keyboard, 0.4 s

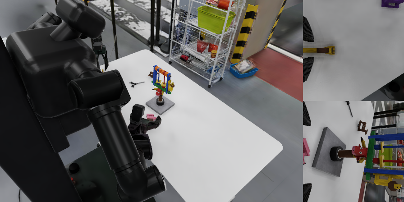R 6 848 805, 36 31 88, 93 0 -38, 94. L -328 890 1251, 4 97 -25, -99 1 -15, 28. Camera 924, 1 69 73, 100 -1 0

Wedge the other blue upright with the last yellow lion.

L> f4 s1 x28
